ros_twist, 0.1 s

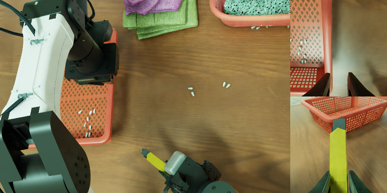R 172 190 79, 46 85 -26, 88 -48 0, 20. L 336 326 151, 3 0 -100, 11 -99 0, 19. Camera -1 -2 852, 38 30 -88, 14 -95 -27

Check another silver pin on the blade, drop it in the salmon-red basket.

right_twist: {linear: {x: 0.000, y: 0.000, z: 0.000}, angular: {x: 0.00, y: 0.00, z: 0.00}}
right_gripper: {position: 0.000}
left_twist: {linear: {x: 0.048, y: -0.252, z: -0.134}, angular: {x: -0.05, y: 0.14, z: 0.34}}
left_gripper: {position: 0.020}
